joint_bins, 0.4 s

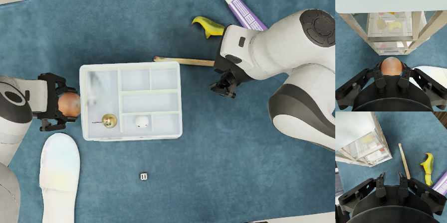R joints -74 73 82 -126 -61 121 -68, 523 -136 122, -4 38 -92, 90 -38 -20, 40. L joints -22 21 29 -130 -52 129 97, 498 233 83, -3 -47 -88, -100 8 -1, 57. Camera 375 2 998, 9 -1 -100, -10 -99 0

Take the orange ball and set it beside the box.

140 127 122 141 117 128 110 119 134 138 120 132 121 132 134 51
